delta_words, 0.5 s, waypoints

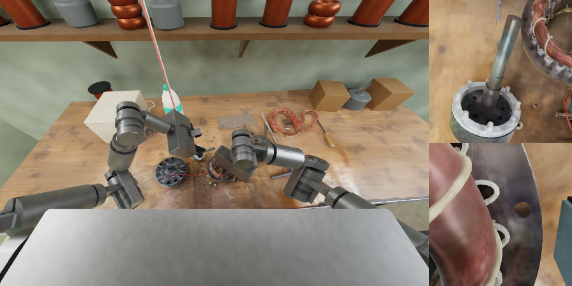R 70 589 241, 0 100 1, 79 1 -61, 51. L -66 459 328, 51 82 26, 24 15 -96, 62. Base. Head 0 54. Camera 633, -1 82 58, 100 1 0

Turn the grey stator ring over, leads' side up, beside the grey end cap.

R right 3 down 5 tipaway 0 close 51 L right 0 close 1
